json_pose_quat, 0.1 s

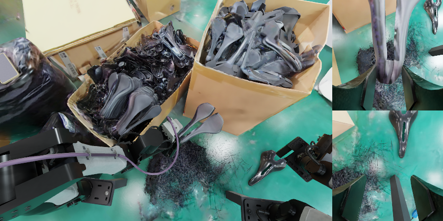R 185 -446 391, 32 -36 -88, -72 -70 3, 74. L 216 11 433, 49 -69 -54, -73 -66 19, 40. Camera 96 10 1063, 37 9 -93, 10 -99 -5
{"right": {"position": [0.185, -0.446, 0.391], "rotation": [0.108, 0.894, -0.374, 0.224], "gripper": 0.074}, "left": {"position": [0.216, 0.011, 0.433], "rotation": [0.266, 0.819, -0.313, 0.400], "gripper": 0.040}}

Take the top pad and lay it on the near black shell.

{"right": {"position": [0.170, -0.426, 0.422], "rotation": [0.143, 0.885, -0.408, 0.173], "gripper": 0.075}, "left": {"position": [0.218, -0.034, 0.426], "rotation": [0.299, 0.794, -0.300, 0.437], "gripper": 0.000}}
